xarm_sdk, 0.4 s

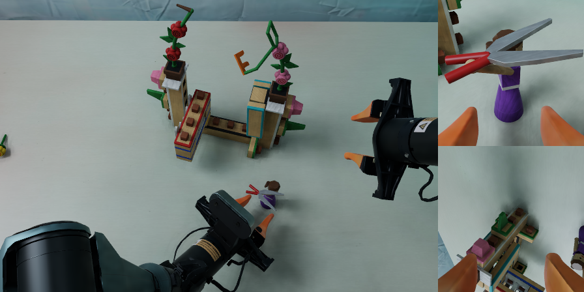R 273 -237 212, 51 25 -82, -86 15 -49, 53. L 215 -91 43, 66 -65 -38, -70 -71 -1, 49. Camera -11 -3 706, 48 -3 -88, -2 -100 2
right.set_servo_cartesian([272.8, -236.8, 211.8, -149.2, 17.0, -90.1])
right.set_gripper_position(448)
left.set_servo_cartesian([214.8, -91.2, 43.2, -178.4, -67.8, -46.3])
left.set_gripper_position(414)

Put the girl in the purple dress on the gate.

right.set_servo_cartesian([272.9, -236.7, 211.8, -149.2, 17.0, -90.1])
right.set_gripper_position(455)
left.set_servo_cartesian([218.8, -95.0, 38.7, -179.3, -67.2, -45.5])
